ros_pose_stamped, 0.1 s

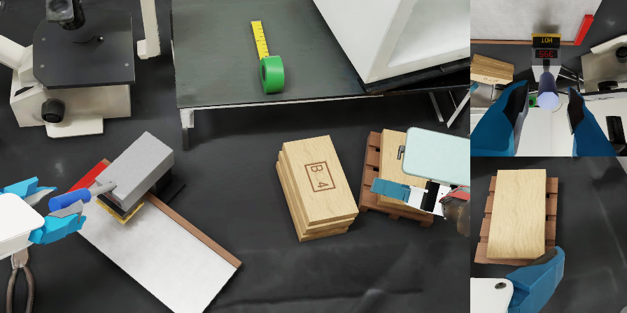R 372 -427 91, 57 -20 -80, -34 -94 0, 123. L 376 166 205, 54 -52 -66, 69 72 1, 40. Camera 3 5 918, 50 -12 -85, -15 -99 6
right_pose: {position: {x: 0.3722, y: -0.4268, z: 0.0909}, orientation: {x: 0.934, y: -0.165, z: 0.313, w: 0.053}}
right_gripper: {position: 0.1235}
left_pose: {position: {x: 0.3764, y: 0.1661, z: 0.2055}, orientation: {x: 0.343, y: 0.845, z: -0.151, w: 0.382}}
left_gripper: {position: 0.0400}

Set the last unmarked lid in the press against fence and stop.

right_pose: {position: {x: 0.3689, y: -0.4240, z: 0.0889}, orientation: {x: 0.936, y: -0.162, z: 0.308, w: 0.051}}
right_gripper: {position: 0.1238}
left_pose: {position: {x: 0.3765, y: 0.1664, z: 0.2056}, orientation: {x: 0.342, y: 0.845, z: -0.151, w: 0.382}}
left_gripper: {position: 0.0419}
